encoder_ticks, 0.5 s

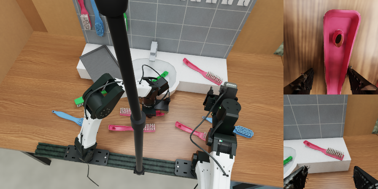R joints -5 28 34 -22 0 0, 254 -277 286, 96 -10 -25, -11 -99 -1, 57. L joints -43 115 73 -45 3 42, 260 -10 13, 1 -6 -100, -100 -8 0, 52. Camera -210 -34 981, 51 7 -86, 13 -99 0
1993,2364,2440,1801,2052,2051,57,1553,3360,2884,1534,2077,2522,52

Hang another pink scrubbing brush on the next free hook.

1993,2364,2440,1801,2052,2051,57,1553,3360,2882,1535,2092,2522,34
